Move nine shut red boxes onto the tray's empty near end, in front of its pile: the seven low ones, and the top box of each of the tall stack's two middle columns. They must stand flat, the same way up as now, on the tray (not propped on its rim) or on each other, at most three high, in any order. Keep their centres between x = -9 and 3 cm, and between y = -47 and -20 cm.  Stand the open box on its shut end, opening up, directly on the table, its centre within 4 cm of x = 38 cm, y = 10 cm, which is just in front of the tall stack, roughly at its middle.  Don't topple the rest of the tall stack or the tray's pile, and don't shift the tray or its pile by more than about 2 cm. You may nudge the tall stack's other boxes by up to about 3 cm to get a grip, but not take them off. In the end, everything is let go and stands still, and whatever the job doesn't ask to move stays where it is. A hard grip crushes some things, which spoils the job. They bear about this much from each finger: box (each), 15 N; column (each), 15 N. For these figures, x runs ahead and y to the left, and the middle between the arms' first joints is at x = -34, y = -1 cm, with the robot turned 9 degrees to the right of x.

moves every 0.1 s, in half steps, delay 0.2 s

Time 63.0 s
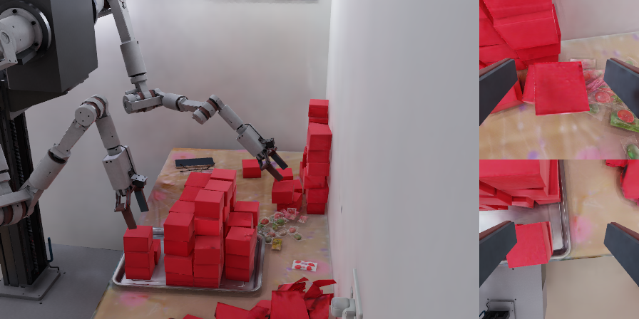C524 R439696591525597496478502403078e362684591 L541713693568572483475500403078e427673770

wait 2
L498512500500498500500
L498524500500496500500
L498528500500494500500e520496518
L498528500500494500500e527494523
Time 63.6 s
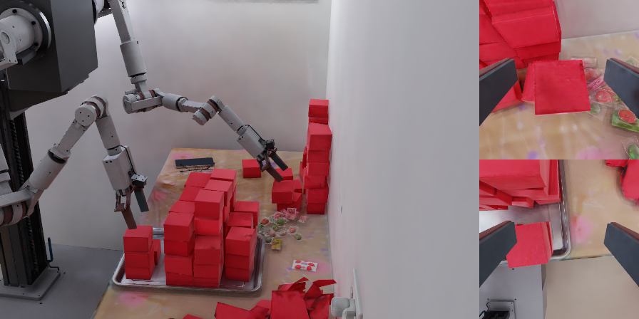C524 R439696591525597496478502403078e362684591 L541715693568572483476500403078e428673770

L501528504502496498500
L500528500500494500500
L498530500e516492507
L498524500500496500500e523492514
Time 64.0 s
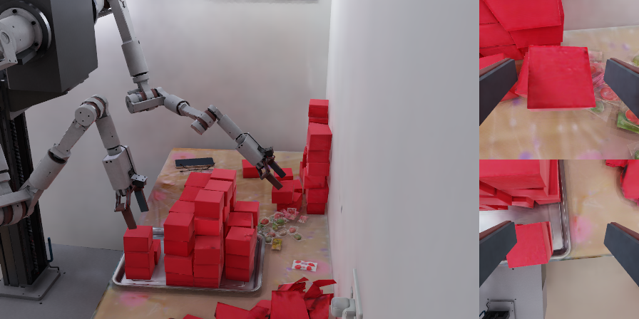C524 R439696591525597496478502403078e362684591 L540722693568572486481499402078e430673772

L503522504502498498495
L500526500502500500495
L500524500500500500495
L500512500500500500495e515494511
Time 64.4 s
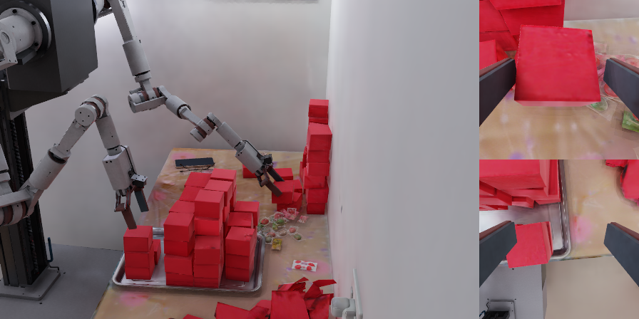C524 R439696591525597496478502403078e362684591 L539727693568572487483499401076e432672773

L500504500500500500495e516494511
L503498504502500500495
L500500502500500500495
L500500500500500500495
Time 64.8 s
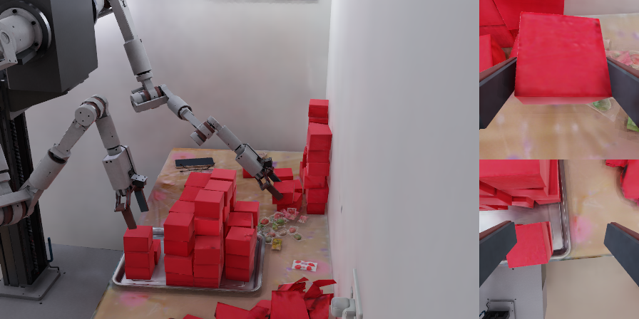C524 R439696591525597496478502403078e362684591 L539729692568572487483499401070e434671775

L500500500500500500495
L500500498500500500495
L500500500500500500495
L500500500500500500495
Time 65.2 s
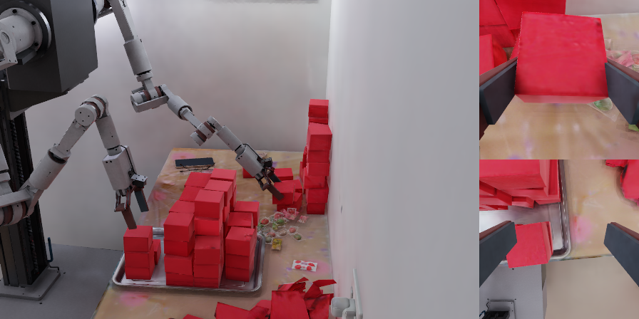C524 R439696591525597496478502403078e362684591 L539730693568572488483499401064e434671775

L500500500500500500495
L500480500500500500507
L500460500
L502424498
